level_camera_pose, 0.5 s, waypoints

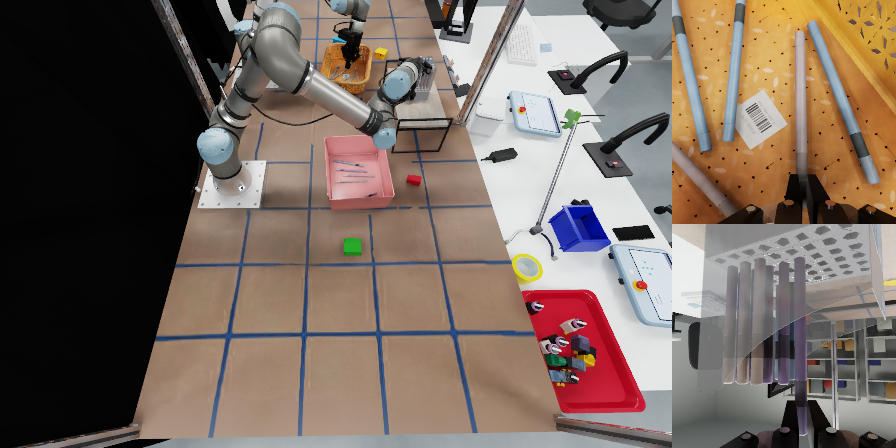R 320 669 1102, 43 26 87, -90 0 44, 9. L 58 958 1531, -22 94 -26, -76 0 65, 7. Camera 979, -1 87 49, 100 1 0
R580667526543526587410500544009 L515739633478594474424500565007

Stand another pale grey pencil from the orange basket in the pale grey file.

R577665520542527587410500544017 L515730632478594474424500565000
